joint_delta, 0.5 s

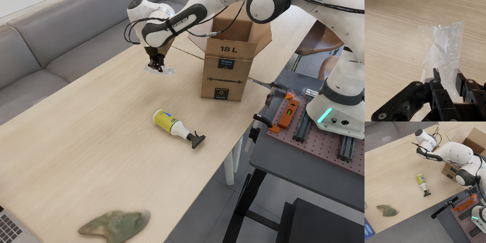R joints 4 68 6 -54 -21 112 8, 737 45 133, -13 -24 -96, -16 96 -22, 22. Camera 161 834 848, 33 -57 -75, -86 -51 1

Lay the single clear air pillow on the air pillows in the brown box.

R492404524526474412257478
